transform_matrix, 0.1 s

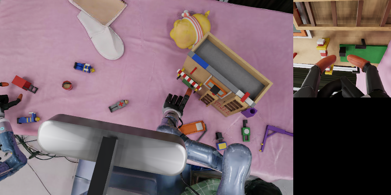R 474 -155 98, 96 -25 9, 9 -2 -100, 21, tips 28 105 113, 23 122 138, 4 69 73, -14 77 67, -32 79 67. L 345 538 45, 79 -33 -51, 43 90 9, 61, tips -17 83 130, -4 137 152, 7 71 81, 25 77 72, 45 80 77. Camera 228 -36 1111, 18 4 -98, 20 -98 0
right matrix: -0.255 0.090 0.963 0.474 -0.967 -0.019 -0.255 -0.155 -0.004 -0.996 0.092 0.098; gripper: 0.021; thumb: 0.028 0.105 0.113; index: 0.023 0.122 0.138; middle: 0.004 0.069 0.073; ring: -0.014 0.077 0.067; little: -0.032 0.079 0.067
left matrix: -0.430 0.429 0.795 0.345 0.292 0.899 -0.327 0.538 -0.854 0.092 -0.512 0.045; gripper: 0.061; thumb: -0.017 0.083 0.130; index: -0.004 0.137 0.152; middle: 0.007 0.071 0.081; ring: 0.025 0.077 0.072; little: 0.045 0.080 0.077

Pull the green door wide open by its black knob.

right matrix: -0.260 0.086 0.962 0.478 -0.966 -0.018 -0.259 -0.157 -0.005 -0.996 0.088 0.098; gripper: 0.027
left matrix: -0.430 0.428 0.795 0.345 0.291 0.899 -0.327 0.538 -0.855 0.091 -0.511 0.045; gripper: 0.068; index: -0.003 0.136 0.152
